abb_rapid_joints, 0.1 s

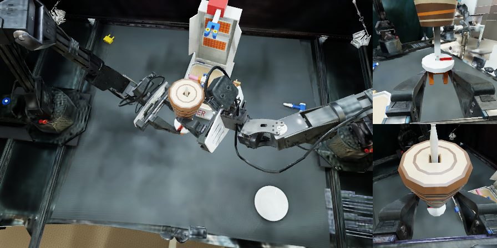R joints 21 1 16 -72 45 92, -49 37 261, 39 82 -42, 90 -44 -2, 57. L joints 16 12 55 -133 72 163, -44 50 144, -49 -87 0, -87 49 1, 34. Camera -305 21 802, 38 2 -93, 9 -100 1
T_ROB_R: MoveAbsJ [21.2,0.6,15.6,-72.5,44.8,92.3], vmax, fine, tool0;
T_ROB_R: g_MoveTo 57.1;
T_ROB_L: MoveAbsJ [15.8,12.1,55.1,-133.3,72.3,163.3], vmax, fine, tool0;
T_ROB_L: g_MoveTo 34.2;

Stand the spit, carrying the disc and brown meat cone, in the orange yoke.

T_ROB_R: MoveAbsJ [21.1,0.9,16.5,-73.6,44.4,94.0], vmax, fine, tool0;
T_ROB_R: g_MoveTo 17.2;
T_ROB_L: g_MoveTo 0.0;
